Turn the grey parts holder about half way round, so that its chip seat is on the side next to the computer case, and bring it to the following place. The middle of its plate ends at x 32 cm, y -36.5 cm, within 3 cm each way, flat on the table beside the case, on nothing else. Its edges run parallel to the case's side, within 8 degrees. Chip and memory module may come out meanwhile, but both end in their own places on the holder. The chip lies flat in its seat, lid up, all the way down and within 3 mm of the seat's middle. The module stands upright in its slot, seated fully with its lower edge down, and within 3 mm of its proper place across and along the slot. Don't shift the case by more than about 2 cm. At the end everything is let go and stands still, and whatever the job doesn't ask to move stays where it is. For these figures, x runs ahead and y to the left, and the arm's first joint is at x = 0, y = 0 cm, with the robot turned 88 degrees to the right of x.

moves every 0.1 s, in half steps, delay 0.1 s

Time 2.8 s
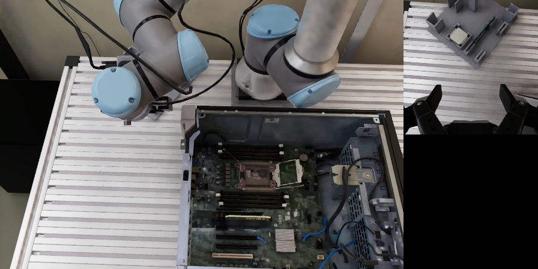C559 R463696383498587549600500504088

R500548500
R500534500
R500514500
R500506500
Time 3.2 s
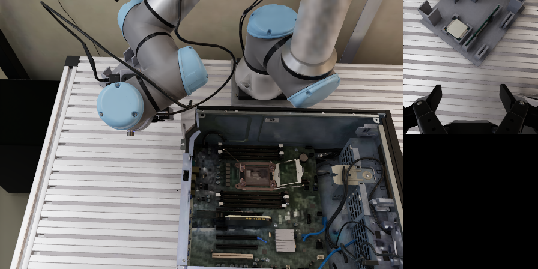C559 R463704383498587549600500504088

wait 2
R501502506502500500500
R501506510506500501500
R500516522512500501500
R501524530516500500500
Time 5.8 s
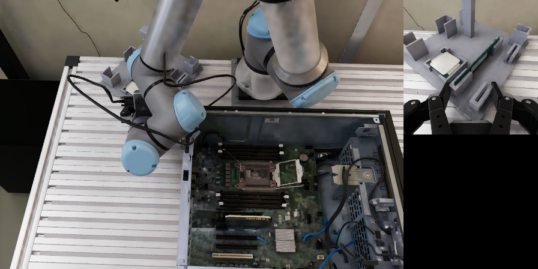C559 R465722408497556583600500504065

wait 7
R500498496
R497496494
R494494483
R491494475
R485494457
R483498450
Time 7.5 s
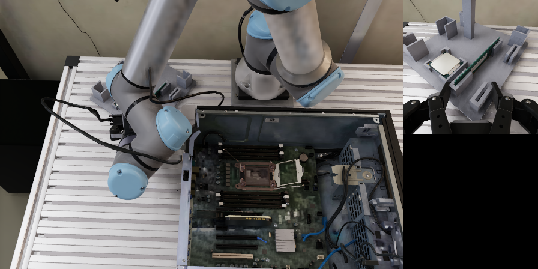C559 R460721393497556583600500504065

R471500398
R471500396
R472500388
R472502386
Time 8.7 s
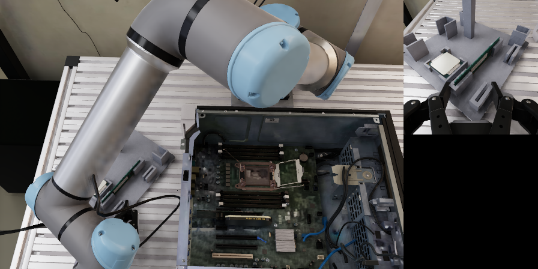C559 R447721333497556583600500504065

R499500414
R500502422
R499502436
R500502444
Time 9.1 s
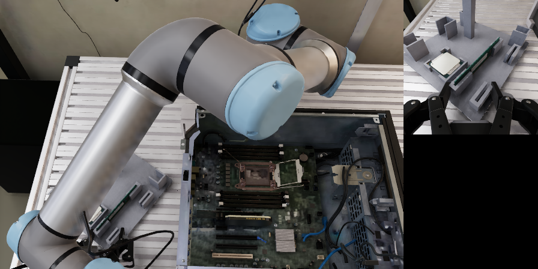C559 R446721317497556583600500504065

R500504458
R500506466
R500506482
R501504490
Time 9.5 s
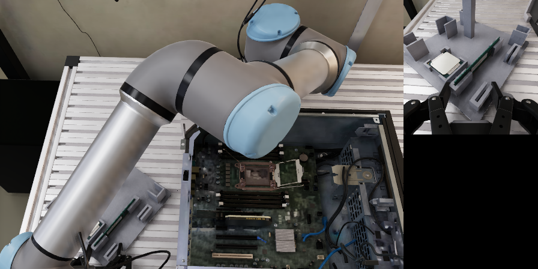C559 R446722310497556583600500504065

hold
hold
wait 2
R502498498500500500523
R502496500500500500523
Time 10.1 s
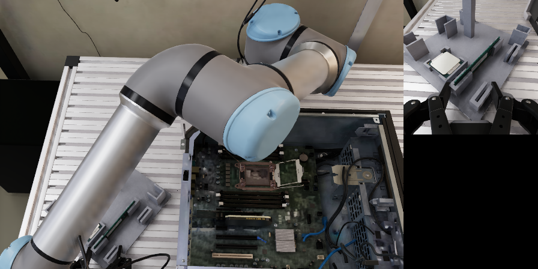C559 R446722309497556583600500504065

R500480500496500500523
R500466500492500501518
R498440504484506500505
R499426510478512500500
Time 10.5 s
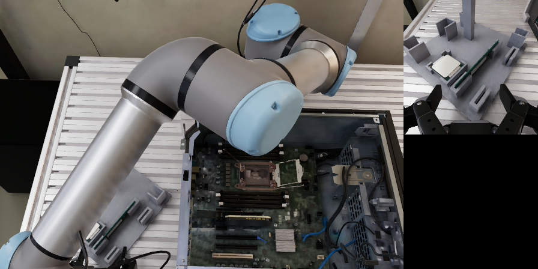C559 R446718309497559581600500503088

R497410524472520501500
R496404535470522501500
R493404551466528504500
R494406557466532504500
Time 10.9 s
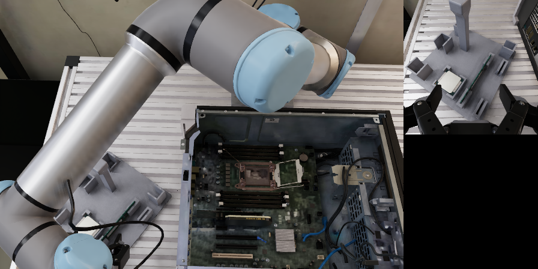C559 R446703313506572570600500491087

R493418567467536508500
R491426571469538507500
R492450575473538509500
R492464575477538508500
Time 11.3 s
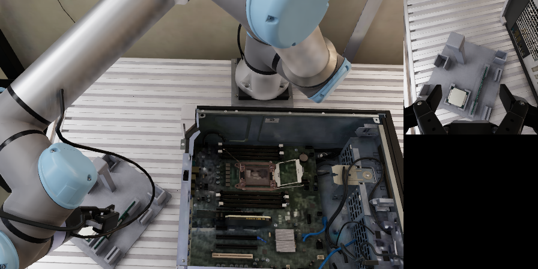C559 R444689325516585551595500469087

R491484571485534508500
R491490567490532505500
R494498555496528502500
R495498549498524502500
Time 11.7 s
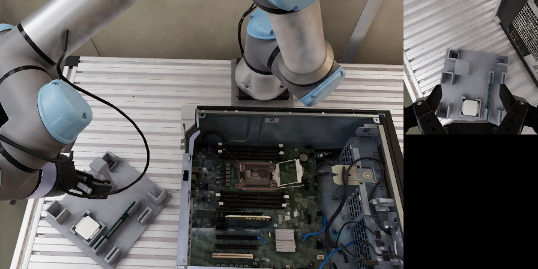C559 R443686338523590538586500450087

R498498534500516500500
R497498524500510500500
R499498510
R501498506
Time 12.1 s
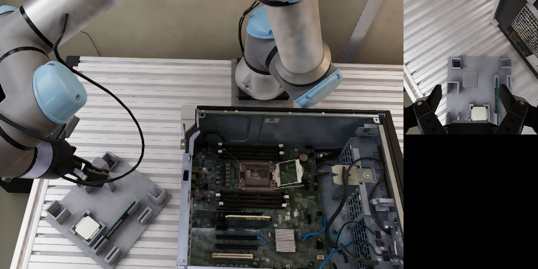C559 R442686343526590536581500442087

hold
hold
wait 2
R500506502500500500476
R500512504500500500476
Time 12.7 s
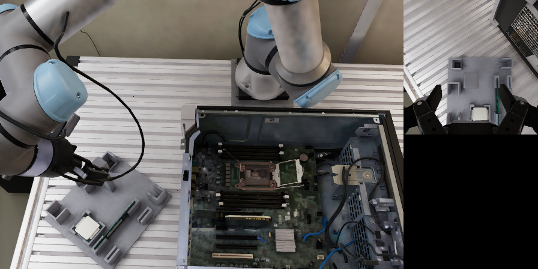C559 R442686344526590536581500441087

R505526508500500500477
R507536509500500500492
R509544511
R507542511
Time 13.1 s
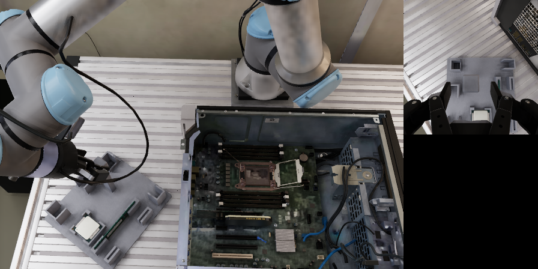C559 R443690345526590535581500441064

R505536512
R505526508
R502514504500500500460
R502508502500500500460
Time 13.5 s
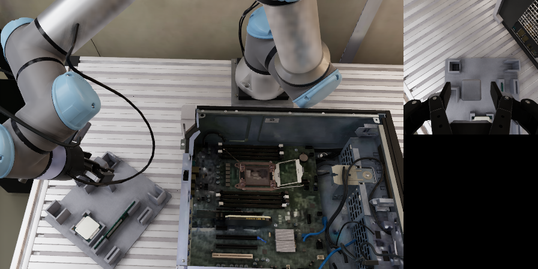C559 R444696346526590535581500441063

R500504502500500500460
R500502502500500500460
R500502502500500500467
R500502500500500500472
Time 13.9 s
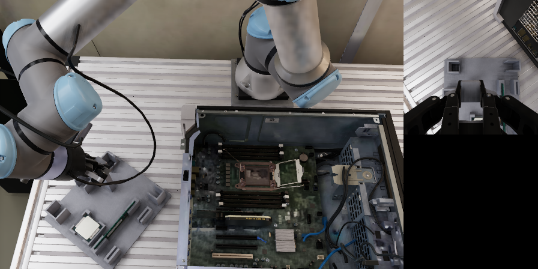C559 R444696347526590535581500441028

R500502500502500500472
R500498500502500498472
R500496502
R496492502500492500490
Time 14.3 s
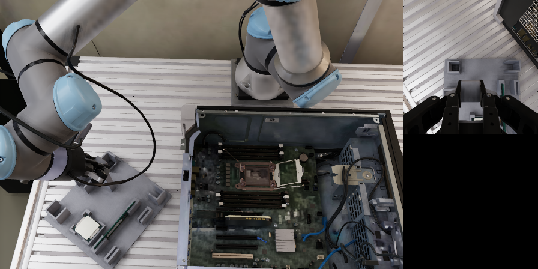C559 R444696347526590536581500441028

R492490503500484500490
R485486508500468500490
R481486508500460500490
R475490509498444502490
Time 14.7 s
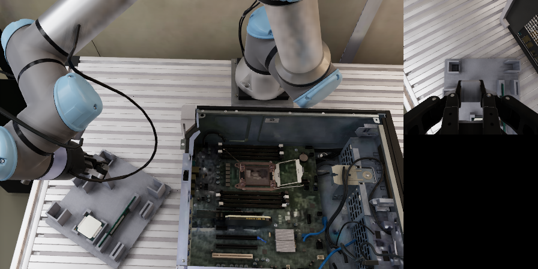C559 R443695347524589538585500448028

R473494509500438500490
R471498507500426500490
R466498504500420500490
R470498499500410500490
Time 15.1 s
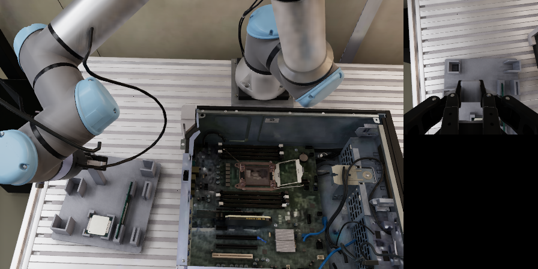C559 R437694349505590544600500490028

R470498497500408500490
R477498490500404500490
R479498488500404500490
R488498483500406500490
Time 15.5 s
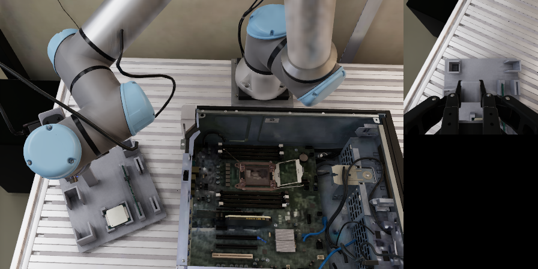C559 R432694349483590540592500540028

R492498485500408500490
R502498484500414500490
R508498485500418502490
R515500486500430502490
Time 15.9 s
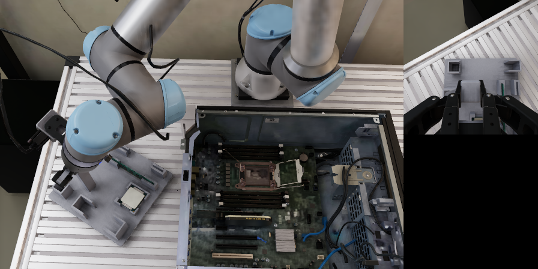C559 R431693345462590521548500588028

R519504488500438500490
R517506492500452500490
R517510494500460500490
R510510497500476500490
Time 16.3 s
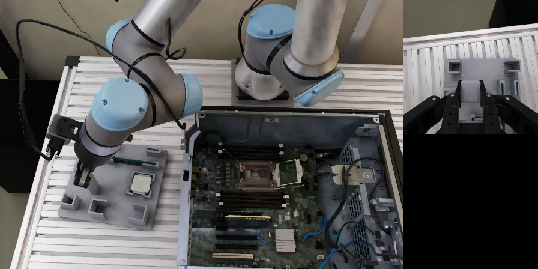C559 R434694343457590506513500599028

R506512497500486500490
R502508500
R502508500
R500504500
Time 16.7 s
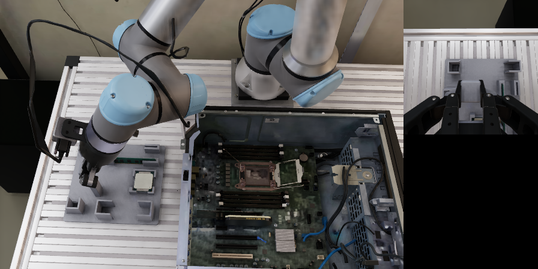C559 R436696343456590502504500600028

hold
hold
hold
R500502500500500500540
R500502500500500500540
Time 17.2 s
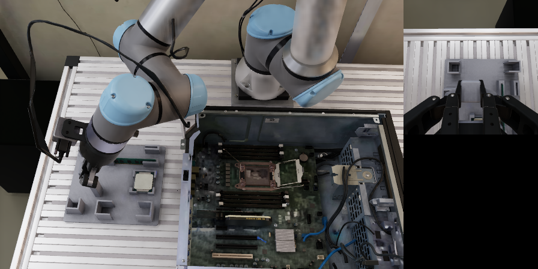C559 R436696343456590501504500600028

R500502500500500500540
R502502500500500500540
R500502500500500500540
R500502500500500500528
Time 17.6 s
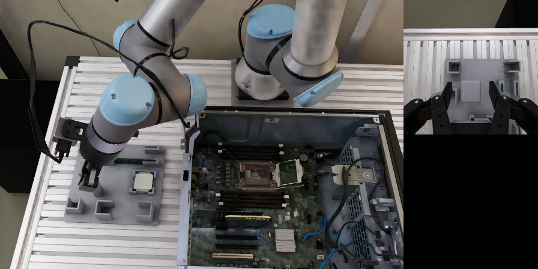C559 R436696343456590501504500600066

R500500500500500500516
hold
hold
hold
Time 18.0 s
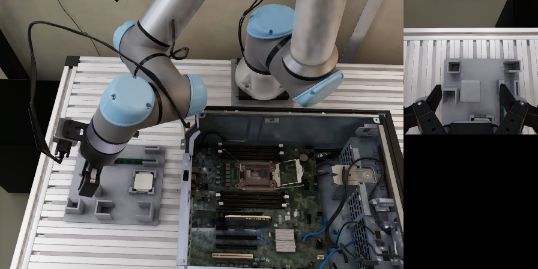C559 R436697343456590502504500600088

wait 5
R504490500
R508478499
R516454498
R520438500
R524426499
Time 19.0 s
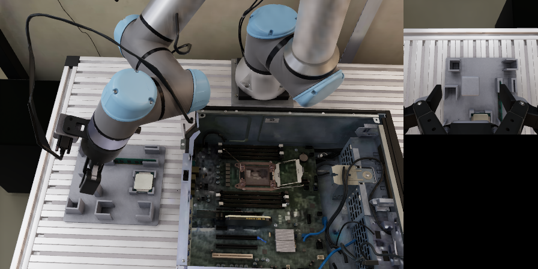C559 R438692343456590502504500600088

R524426499
R518442498
R514458499
R506480497
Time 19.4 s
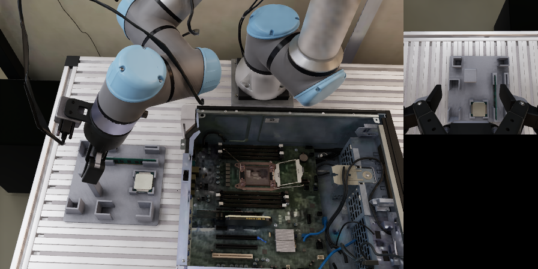C559 R442680343456590502504500600088

R502490498
hold
hold
hold
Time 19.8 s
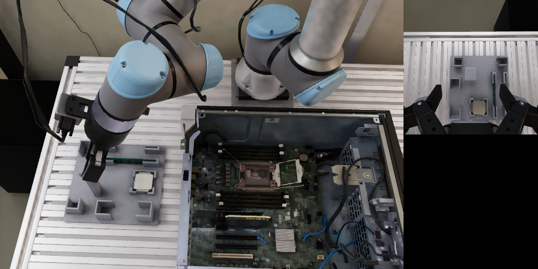C559 R442678343456590501504500600088

hold
hold
hold
hold
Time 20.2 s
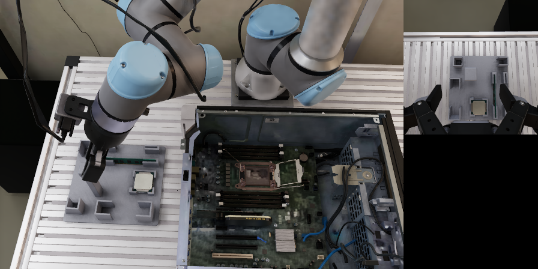C559 R442678343456590502504500600088

hold
hold
hold
hold
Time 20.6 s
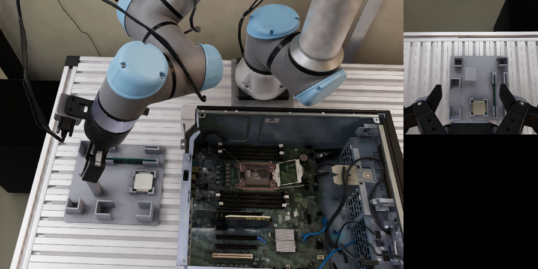C559 R442678342456590502504500600088

hold
hold
hold
hold
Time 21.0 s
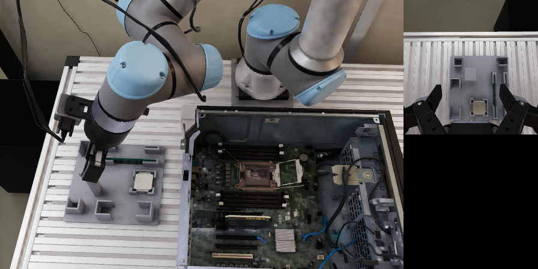C559 R442678342456590502504500600088

done
